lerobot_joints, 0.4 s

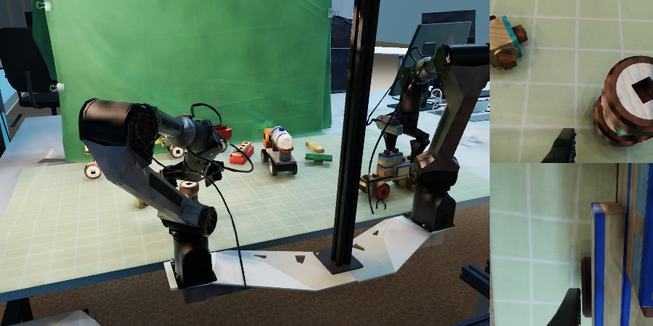R joints -20 69 -43 2 68 -117, 174 -354 111, 0 -1 -100, 99 11 0, 84. L joints -44 46 -15 51 40 -79, 207 255 99, 70 1 -72, 2 -100 0, 78. Camera -689 424 499, 88 -31 -36, -33 -94 0
{"right_j1.pos": -19.6, "right_j2.pos": 69.1, "right_j3.pos": -43.4, "right_j4.pos": 1.7, "right_j5.pos": 67.6, "right_j6.pos": -116.8, "right_grip.pos": 84, "left_j1.pos": -43.9, "left_j2.pos": 46.2, "left_j3.pos": -15.0, "left_j4.pos": 51.1, "left_j5.pos": 39.9, "left_j6.pos": -79.1, "left_grip.pos": 78}

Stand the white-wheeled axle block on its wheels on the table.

{"right_j1.pos": -19.6, "right_j2.pos": 69.1, "right_j3.pos": -43.4, "right_j4.pos": 1.7, "right_j5.pos": 67.6, "right_j6.pos": -116.8, "right_grip.pos": 84, "left_j1.pos": -44.8, "left_j2.pos": 45.9, "left_j3.pos": -15.6, "left_j4.pos": 51.6, "left_j5.pos": 40.3, "left_j6.pos": -80.1, "left_grip.pos": 78}
